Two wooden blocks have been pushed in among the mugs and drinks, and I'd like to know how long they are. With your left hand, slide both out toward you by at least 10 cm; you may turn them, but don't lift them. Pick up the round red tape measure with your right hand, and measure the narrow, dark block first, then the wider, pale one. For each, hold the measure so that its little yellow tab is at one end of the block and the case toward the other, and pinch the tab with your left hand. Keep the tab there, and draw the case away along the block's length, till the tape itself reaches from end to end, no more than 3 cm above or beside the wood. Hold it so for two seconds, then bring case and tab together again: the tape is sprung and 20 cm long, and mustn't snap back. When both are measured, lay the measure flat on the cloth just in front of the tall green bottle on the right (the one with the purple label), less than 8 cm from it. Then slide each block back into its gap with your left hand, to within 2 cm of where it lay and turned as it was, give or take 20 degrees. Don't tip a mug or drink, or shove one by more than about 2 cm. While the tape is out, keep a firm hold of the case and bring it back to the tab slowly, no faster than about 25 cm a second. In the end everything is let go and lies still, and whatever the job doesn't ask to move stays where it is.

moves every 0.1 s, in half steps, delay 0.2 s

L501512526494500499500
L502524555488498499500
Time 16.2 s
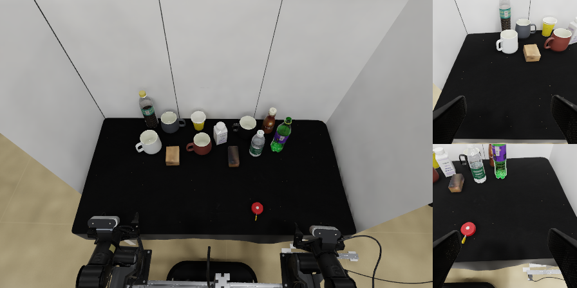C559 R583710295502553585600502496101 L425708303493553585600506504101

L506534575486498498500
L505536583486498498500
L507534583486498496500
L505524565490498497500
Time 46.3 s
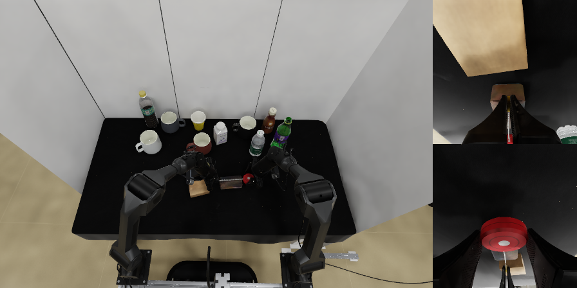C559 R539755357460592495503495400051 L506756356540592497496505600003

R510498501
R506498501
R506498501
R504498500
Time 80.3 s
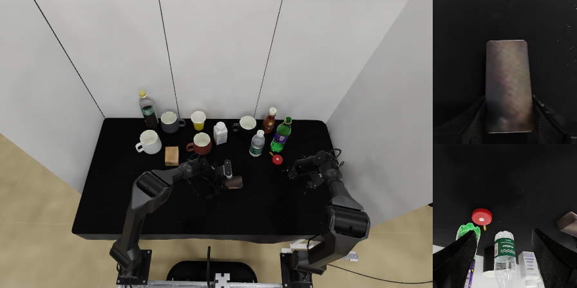C559 R583736361475592530420497440064 L516764355555584507511501401049

L504504515500458502494
L502504514500454502504
L500504514498452502500
L500504516498450502500
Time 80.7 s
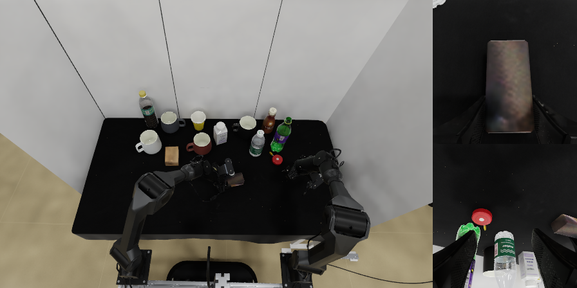C559 R583736361475592530420497440064 L518764357553584515525501403049

L498504516498450502500
L498504518500450502500
L500504520500450502500
L502504522500450500500
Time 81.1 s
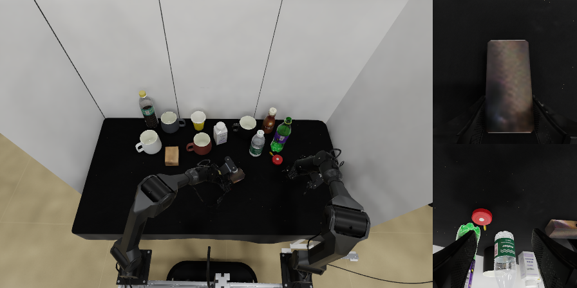C559 R583736361475592530420497440064 L520764360545584530553501415049

L503504525500450500500
L503504527500450500500
L501504528500450502500
L501504528500450502500
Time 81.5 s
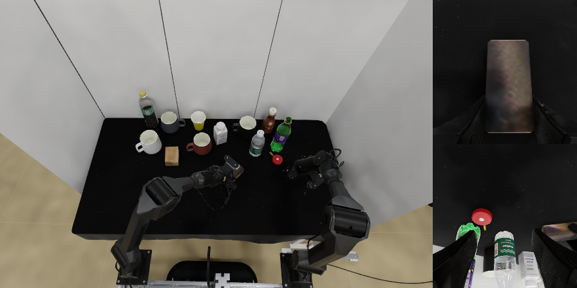C559 R583736361475592530420497440064 L521764363535584541575502433049

L501504530500450502500
L498504534500450502500
L498504536500450504500
L498504540500450504500
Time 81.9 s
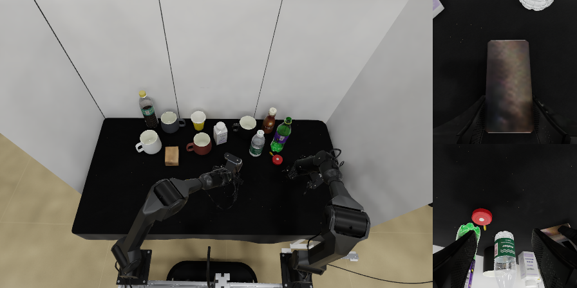C559 R583736361475592530420497440064 L523764368522584549590502456049

L497504544500450504500
L495504546500456504500
L493504543500464504500
L492504537500472504500
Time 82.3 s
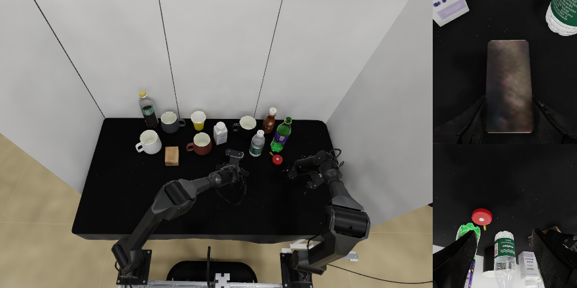C559 R583736361475592530420497440064 L526763375508584554598502481049

L488504531500476504500
L485506523500482504500
L484504520498486504500
L484504520498488504500
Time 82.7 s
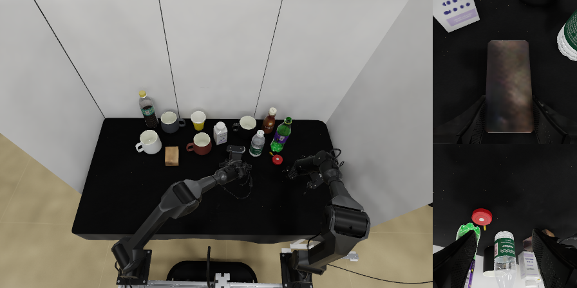C559 R583736361475592530420497440064 L527764380501583555600502495049

L485504523500488504500
L483504522500490504500
L485504523500490504500
L484504518500492504500
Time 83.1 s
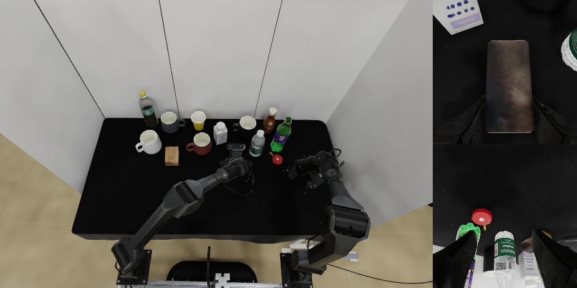C559 R583736361475592530420497440064 L528764383499584555600502500049

L485504512499494506500
L483504508499496506500
L483504506500496504500
L483504506
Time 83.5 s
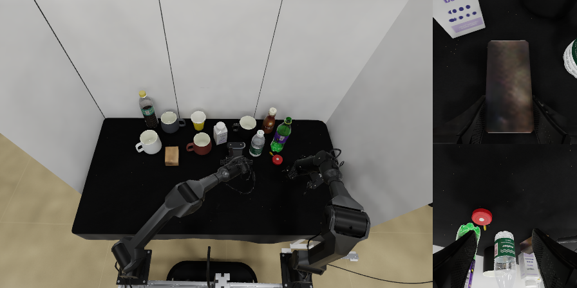C559 R583736361475592530420497440064 L528764385497584555600502503049

L483504506
L485504504
L488504503
L490504501
L490504501
L492504501
L492504501
L494504499
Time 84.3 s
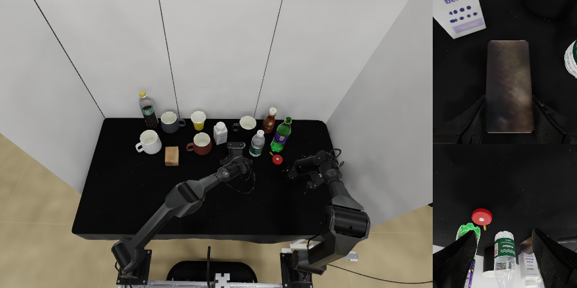C559 R583736361475592530420497440064 L528763385496583555600503503049

L498504500
L498504500
hold
L500504500498500502525
L500502500498500502525
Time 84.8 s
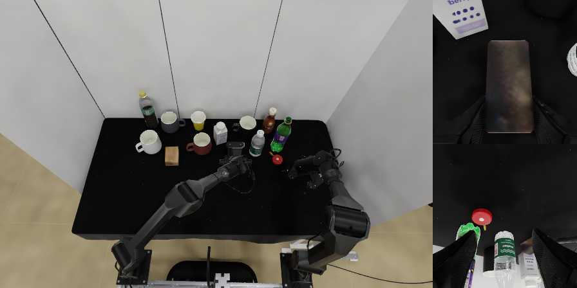C559 R583736361475592530420497440064 L527763385495583555600503504049

L505474494500500498515
L515436492503502492500
L517400472503504492500
L519368458505504491500
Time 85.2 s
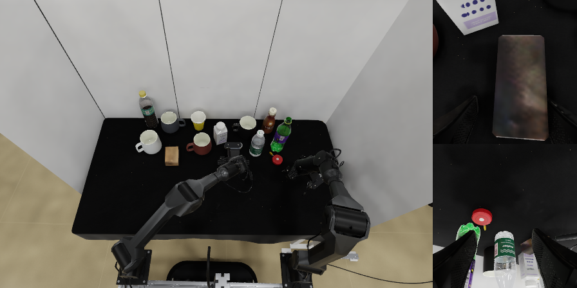C559 R583736361475592530420497440064 L523766385490584553599508506073

L514366431505504491500
L506380410505504491500
L499400399503504490500
L495412399505504491500
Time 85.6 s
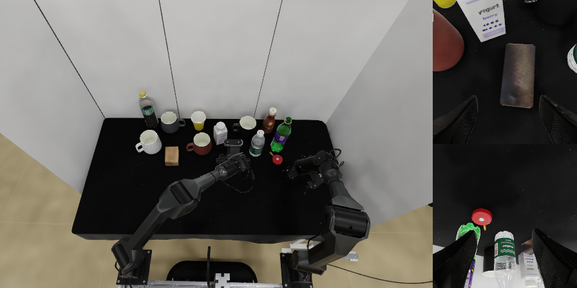C559 R583736361475592530420497440064 L521750378490584553599508506073

L501426422505504491500
L505438442505502491500
L512454467505502491500
L514468483505502491500
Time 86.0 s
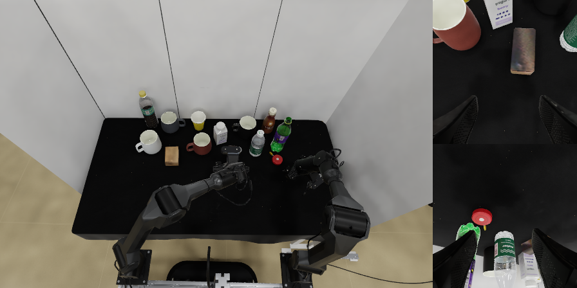C559 R583736361475592530420497440064 L518739363490585553600508505073

L517474492505502491500
L519476496505504492500
L521474496505504491500
L521474496505504491500
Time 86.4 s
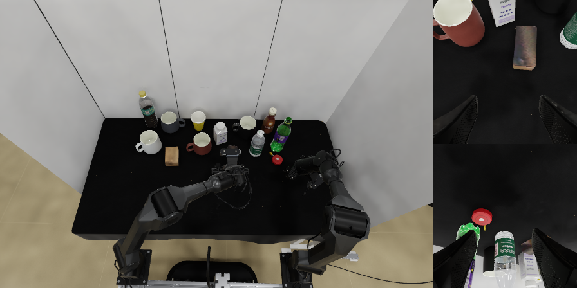C559 R583736361475592530420497440064 L517737361490584553599508506073

L521476496503504492500
L514484500503502494500
L510490501
L506496501
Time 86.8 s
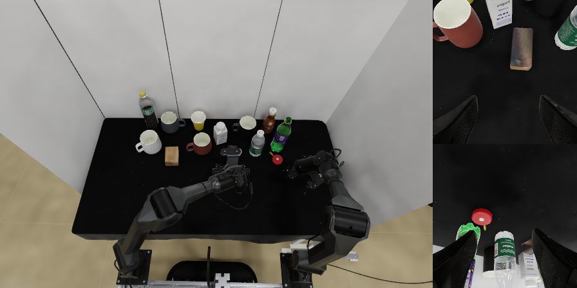C559 R583736361475592530420497440064 L518735360492584554600506505073

L504496500
L504498500
hold
hold
hold
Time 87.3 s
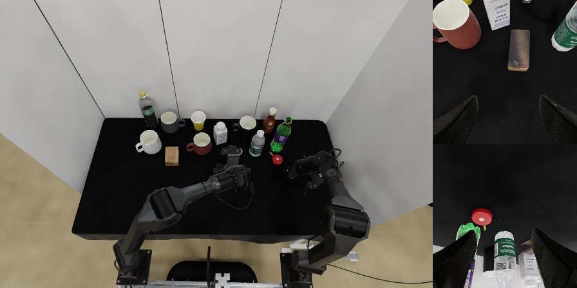C559 R583736361475592530420497440064 L519734360493584554600505505073

hold
hold
hold
hold
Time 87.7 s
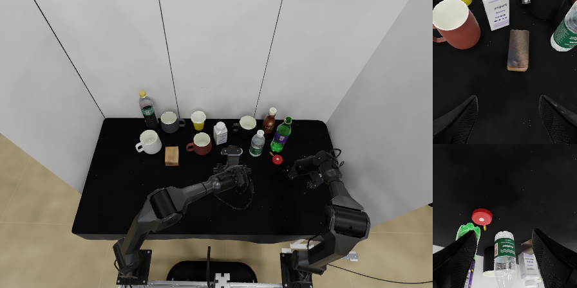C559 R583736361475592530420497440064 L519734360493584554600505505073

hold
hold
hold
hold
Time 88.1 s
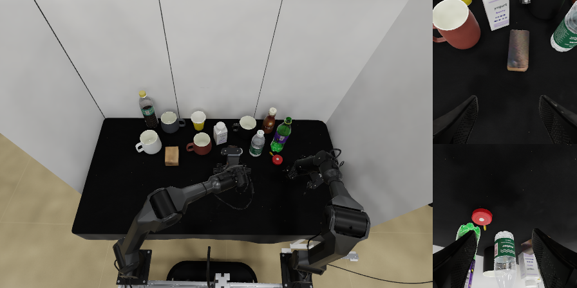C559 R583736361475592530420497440064 L519734360493584554600505505073

hold
hold
hold
hold
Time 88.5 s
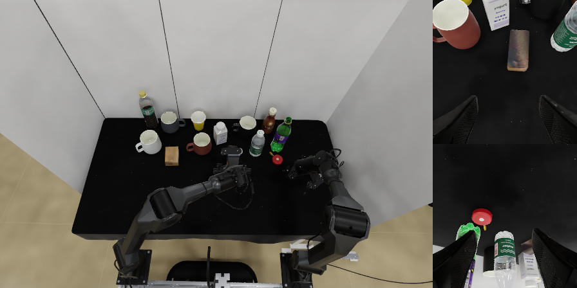C559 R583736361475592530420497440064 L519734360493584554600505505073

done
